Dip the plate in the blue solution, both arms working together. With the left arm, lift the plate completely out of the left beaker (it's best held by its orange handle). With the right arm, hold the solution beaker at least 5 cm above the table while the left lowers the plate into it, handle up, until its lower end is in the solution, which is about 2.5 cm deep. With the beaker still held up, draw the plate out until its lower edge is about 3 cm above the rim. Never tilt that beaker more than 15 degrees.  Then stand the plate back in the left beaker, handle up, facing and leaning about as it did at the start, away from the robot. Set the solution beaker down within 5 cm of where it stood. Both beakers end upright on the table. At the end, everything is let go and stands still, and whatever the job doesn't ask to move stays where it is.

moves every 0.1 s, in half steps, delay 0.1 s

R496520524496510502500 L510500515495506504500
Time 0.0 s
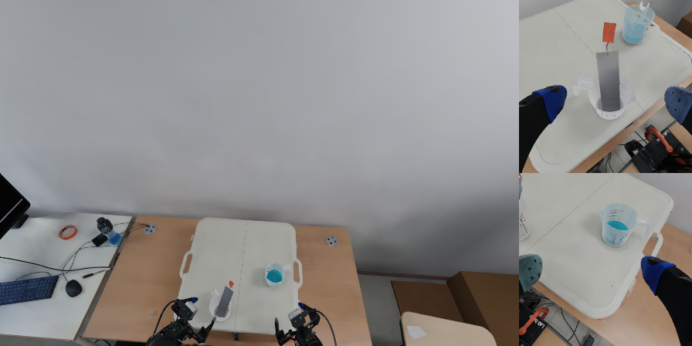C547 R533762321460544580587489549093e553720229 L462761320558545568576499435093e419719237

R492540553493520503500 L520498528493512508500
R485556580492530506500 L533490551493522512500
R481562595491534509500 L542490560489526514500e466534605
R478564599491536509500 L542486564492528515500e472530618
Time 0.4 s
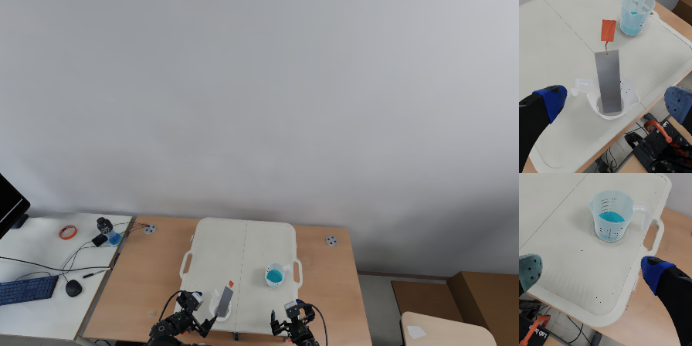C547 R532772330472550582593494535093e548729236 L465762326560554559571498429093e417723245

R481560600490534507500 L535490561491526518500
R484548583492528506500 L530490550493520512500
R486536569494522505500 L526490541495516509500
R494518538497512504500 L514496520498510505500
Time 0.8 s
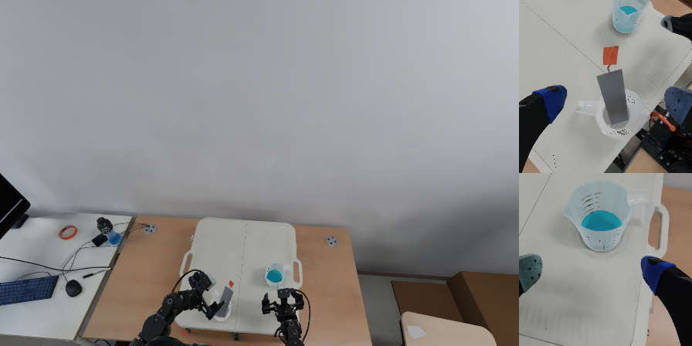C547 R529784346487556582599501515093e538739251 L471761337561565545560499420093e415728264

R497504517 L510496506e493496519
R505496506 L505500497e492494506
R505498502
R504496503
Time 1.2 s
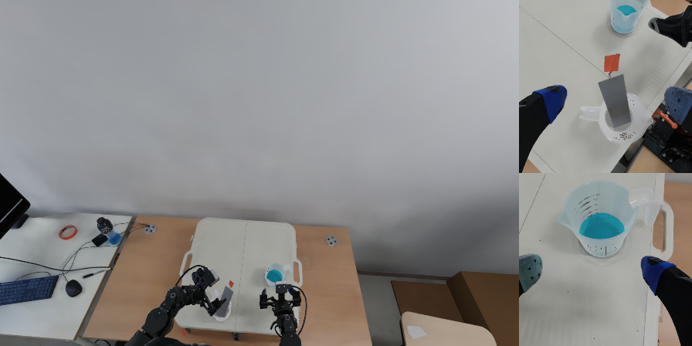C547 R527786349489557582599502512093e535741255 L472761339562566543558499418093e415729269

R504496503
R504498503
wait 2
R502522510 L510510506499504498485
R503546521 L518522516498506496485
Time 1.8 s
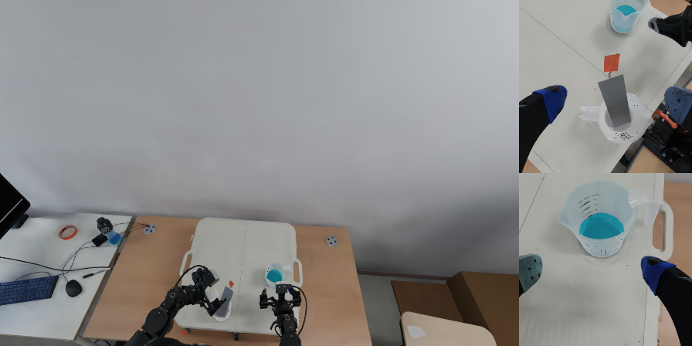C547 R528786350489556582599502511093e535741256 L473761339562566542557499418090e415729269

R501564535 L526532523498506496477
R495566545 L531534523498504496485
R491548555 L532530520499504498483e514506533
R489530561 L531526519499502498490e508502531
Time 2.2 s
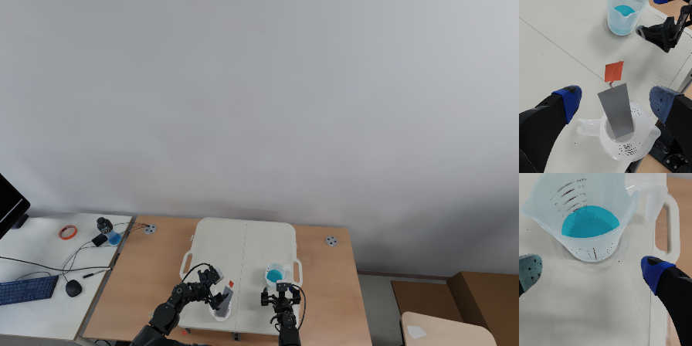C547 R530798356491557582600501510093e534741266 L477767342565565540554497416062e419731274

R488510559 L523524516500502500489
R487506553 L518520514500500500493
R489504538 L518514509500500500493
R492504530 L517510507
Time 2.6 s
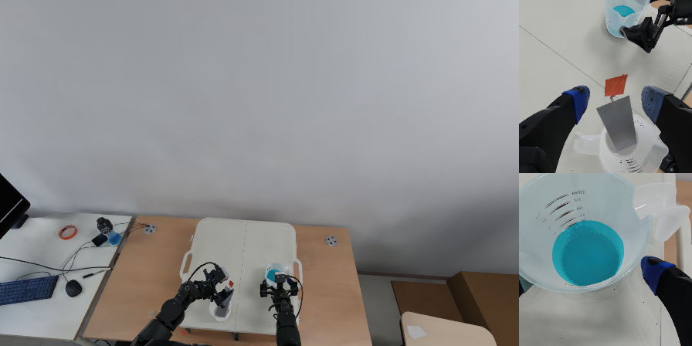C547 R529801366491557582600501510093e532739279 L481771345565565539553497415048e421732278

R493500517 L512506506e499496512
R494500507 L505502502e495494509
R494500501 L500500500
R494500501
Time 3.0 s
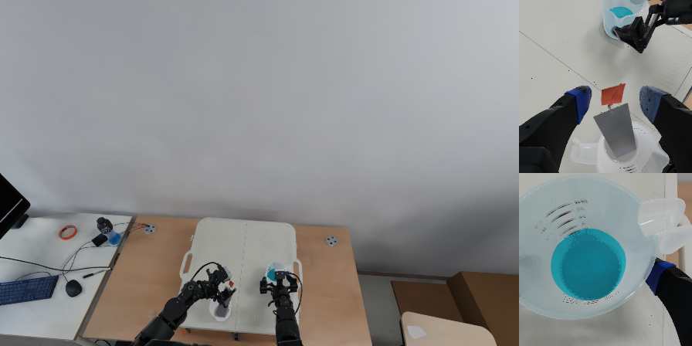C547 R528802369491557582600501510093e532738284 L483772346566565539553497415046e421732279

R494500501
R494500501
R494500501
R496498502
hold
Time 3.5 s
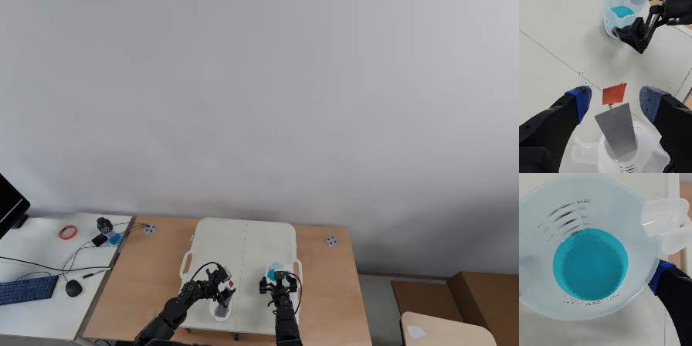C547 R528802369491557582599501511093e531738284 L483772346566565539553497415046e421732280

hold
hold
R500500500500500500468 L500500500500500500460
R500500500500500500468 L500500500500500500460
R500500500500502500479 L500500500500500500468
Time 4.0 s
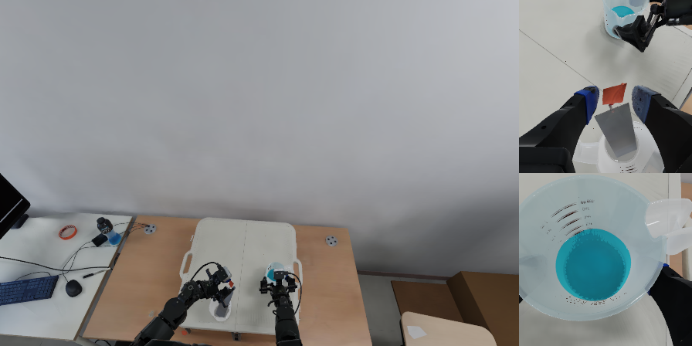C547 R528802369490557582599501511083e531738284 L483772346566565539553497415026e421732280

R500500500500502500479 L500500500500500500480
R500500500500500500479 L500500500500500500480
L500500500500500500480
R502482499 L495480503503494496490
R502464499 L487458506506488495490
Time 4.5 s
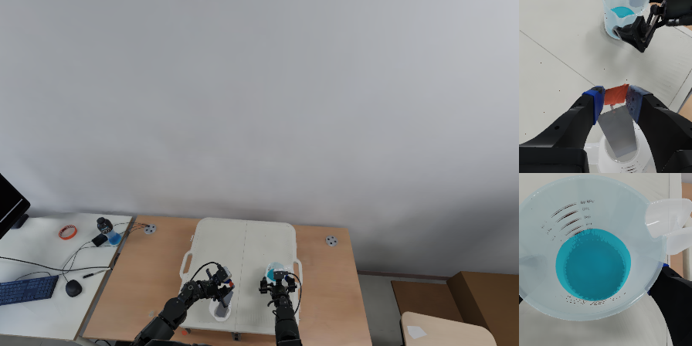C547 R527801369490557581599502511083e531738283 L483771346566564540554497416020e421732279

R496434500504496500490 L478424506514480491490
R498424492504494500490 L469402506518474491490
R488434484504484500490 L467382496521470488490
R476454474504474500490 L467372487523468487490
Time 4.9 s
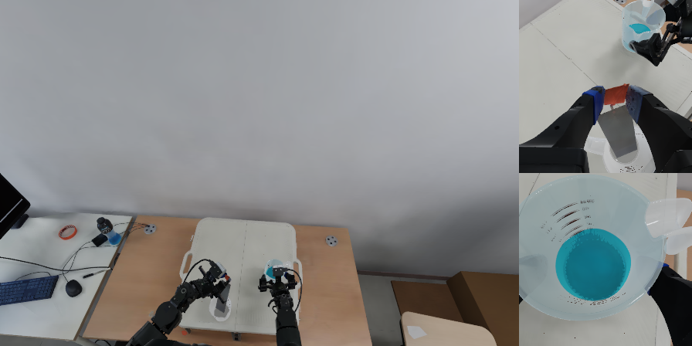C547 R525791368486558581599501516083e533740275 L478756348561556556566501425020e417730275

R472472469502472499490e536498469 L507380506519474489490
R470484465500470500490e537496476 L545388530515480490490
R472490469502472499490 L578390552515486489490
R476490474502476499490 L590390559515490490490
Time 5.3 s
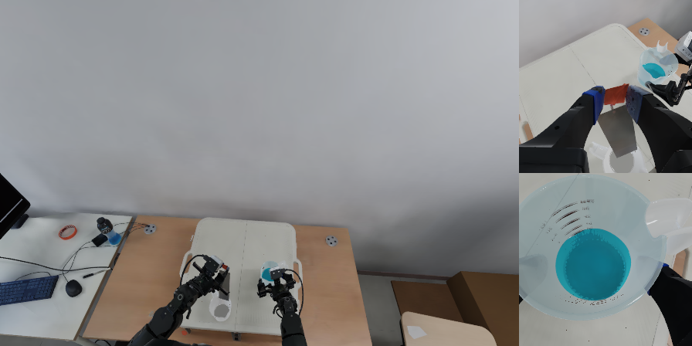C547 R520785362471557577594501534083e539740270 L480735352552547572580504440020e420731277

R480490481500482500490 L600408565515492490490
R484490485500486500490 L604424570515494489490
R492494493501492502490 L611464567513496490490
R498496496 L611488567515496489490
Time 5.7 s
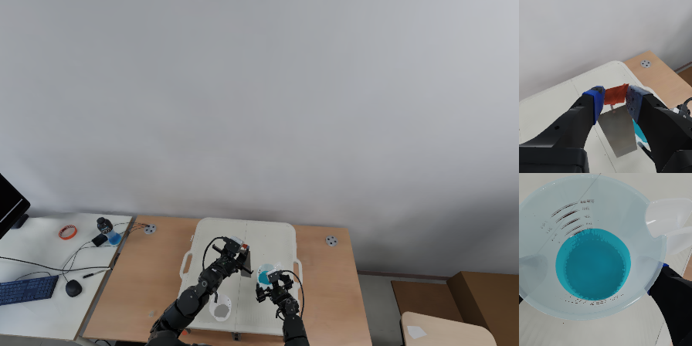C547 R516784358462557573589501545083e541740268 L501717367549533581585505447020e439732296

L581532535507500492490
L545556507
L514546498
L506526495
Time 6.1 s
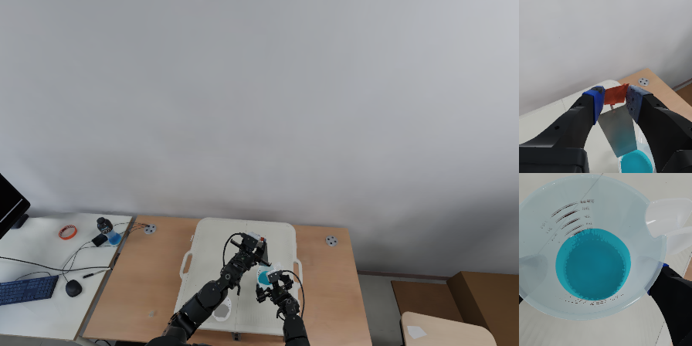C547 R516784358462557573589501545083e541740268 L511722371549528582585505447020e448732299

L503504496
hold
Le495496504
Le495496504
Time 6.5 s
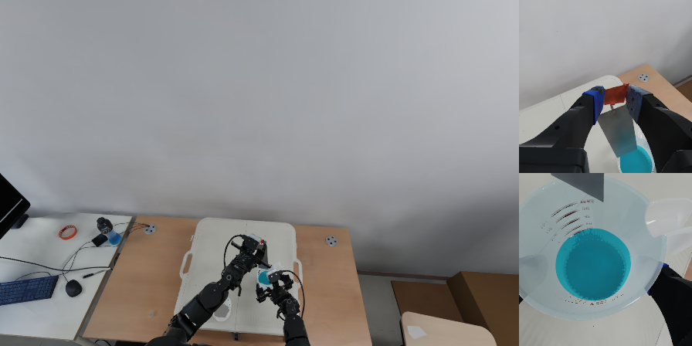C547 R516783358462556573589502546083e542740268 L512725371549529582585504448020e448733298

hold
L497496504
L497496504
hold
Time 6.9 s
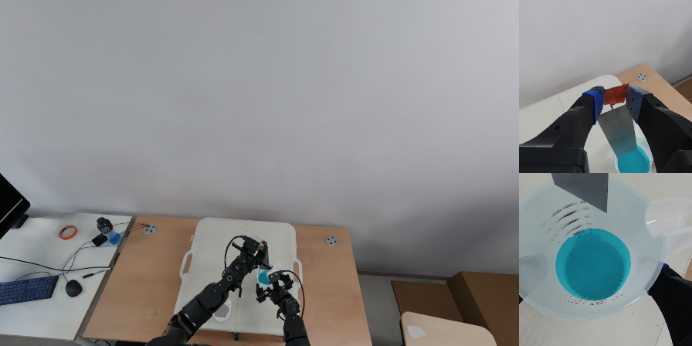C547 R516783358462556573589502546083e542740268 L512725371550529582585504447020e447732298

hold
hold
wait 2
L506522495
L512544492
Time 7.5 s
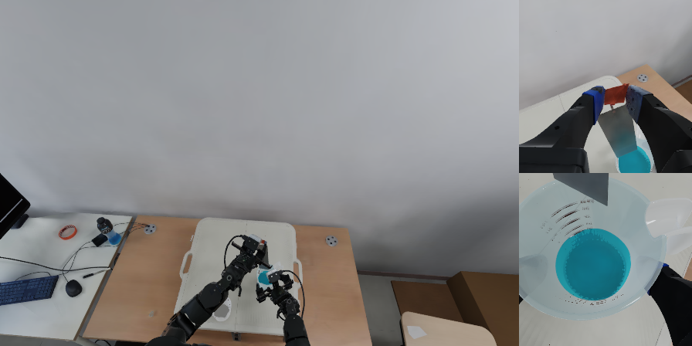C547 R516783358462556573589502546083e542740268 L512724371550528582585504447020e447733298

L515574484
L515586480
L512578479
L510568480e494508483
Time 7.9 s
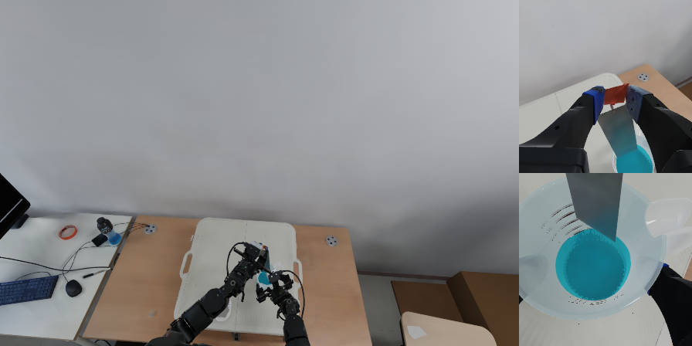C547 R516783358462556573589502546083e542740268 L514736369549528582585505448020e447735294

L510552484e492504493
L507544486
L503528492
L501518493
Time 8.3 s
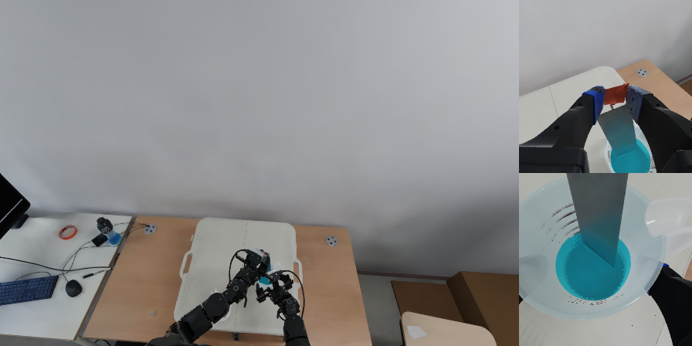C547 R516783358462556573589502546083e542740268 L515743367550528582585504447020e446736292

L500508496
L500508496
L500508496
L500508496
L501506497
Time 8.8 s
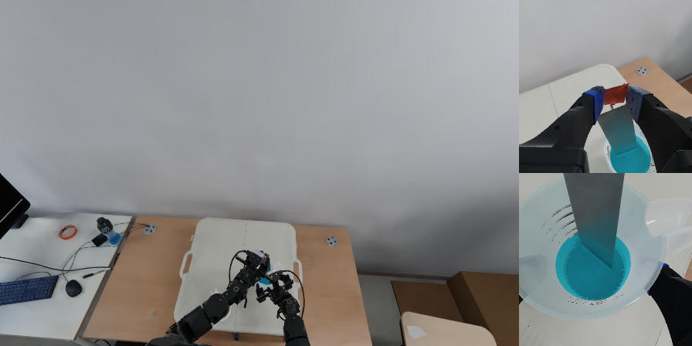C547 R516783358462556573589502546083e542740268 L515744367550528582585504447020e446736292

L502504499
hold
hold
hold
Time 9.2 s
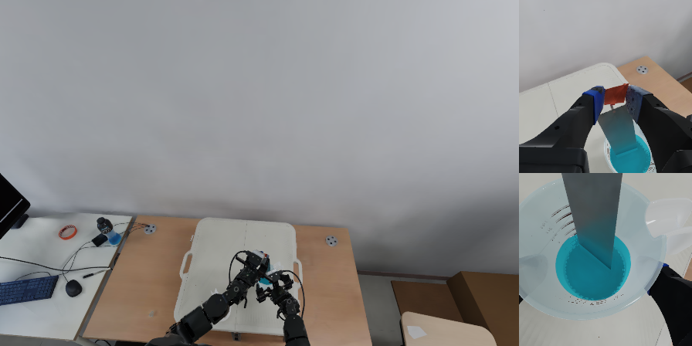C547 R516783358462556573589502546083e542740268 L515744367549529582585504447020e446736292

hold
L498476505
L494452512
L492418520
L488398526505498497490
L487394528505498497490
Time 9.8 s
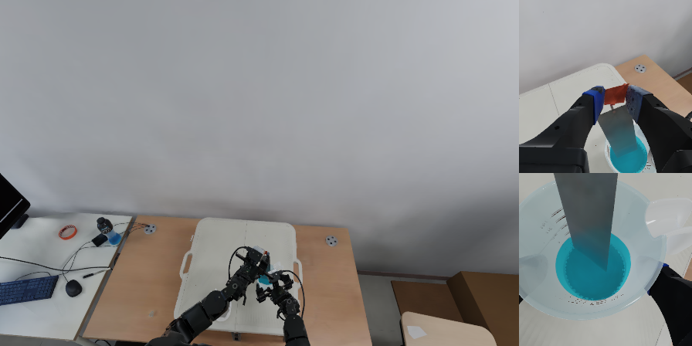C547 R516783358462556573589502546083e542740268 L515737368550531581584504446020e446734295

L487396528
L489412523
L492424520505498497490e495468540
L495456509e492478526
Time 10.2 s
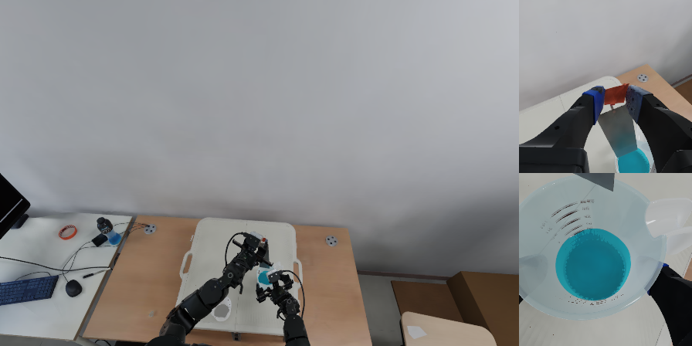C547 R516783358462556573589502546083e542740268 L513721372549530581585503447020e446729302

L494474507
L500494500
hold
L498496501
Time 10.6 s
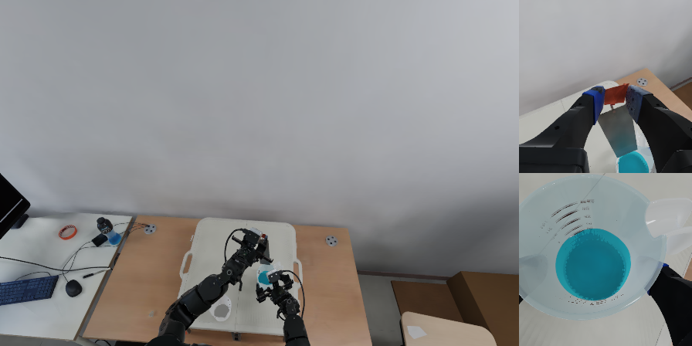C547 R516783358462556573589502546083e542740268 L512717373549529582585503448020e446727305

L498496501
L498496501
L498496501
hold
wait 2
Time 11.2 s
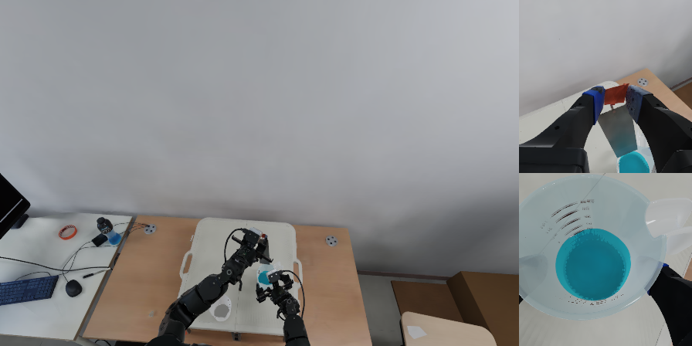C547 R516783358462556573589502546083e542740268 L512717373549529582585504448020e445727305

hold
R505502506500506500490 L478500486497502504490
R512504512500512500490 L456502472495502504490
R521508521499520498490 L428506457494502505490
R527508529500524500490 L415518443488504508490
R530506535502528499490 L411534438488506508490
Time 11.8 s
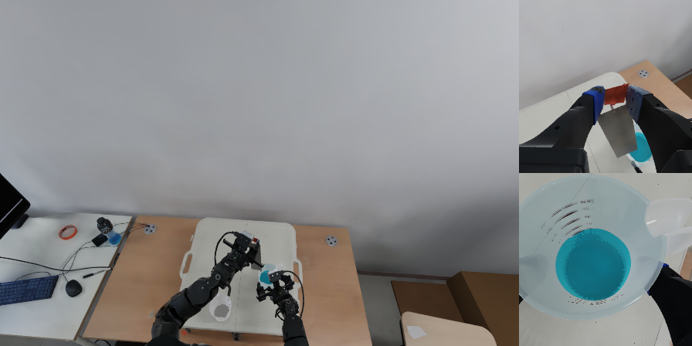C547 R518785360468557576593502538083e540740269 L503717367550534580584504446020e437727302

R532506536502530499490 L414544441490508507490
R529516533500528500490 L420564443490508507490
R529522533500526500490 L426572447494508505490
R520536524500520500490 L430578447492510506490
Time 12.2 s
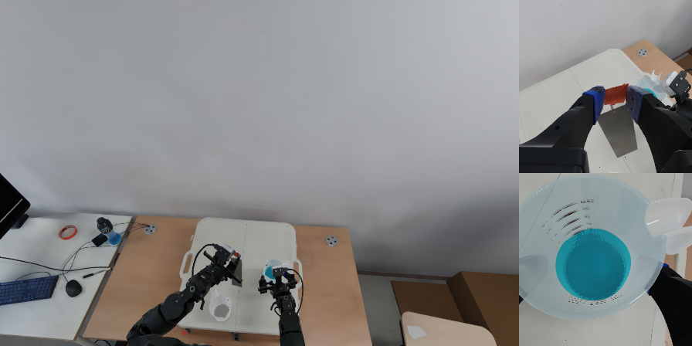C547 R525788367485557581599501517083e536740273 L485728354554541574580505440020e418726286

R512544516500512500490 L434580449490508507490
R505544506 L445564460492506506490e458472429
R504536505 L457552465491506504490
R500516504 L476528483
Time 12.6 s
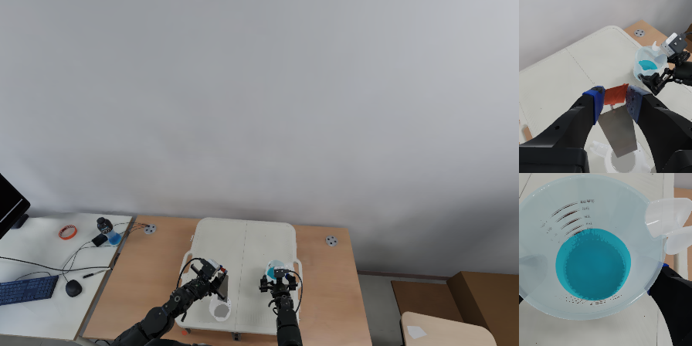C547 R527796368490557582599502511083e534739278 L476738347556545569576505435020e409722274

R497504504 L487516495
R495498504 L497506499
R497498504 L497504499
R497498504 L497504499
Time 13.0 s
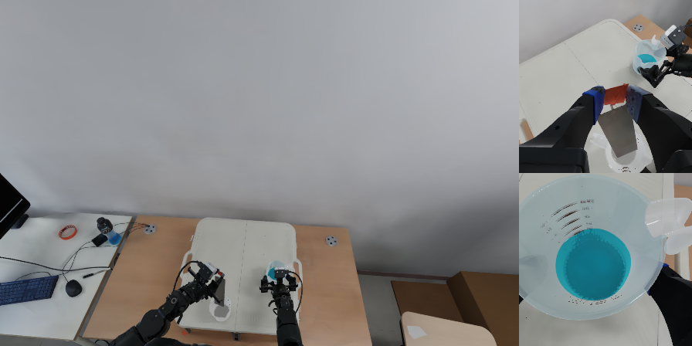C547 R528797368490557582599502510083e533739280 L474741345556547568575504434020e407721271

R497498504 L497504499
R496498502
hold
hold
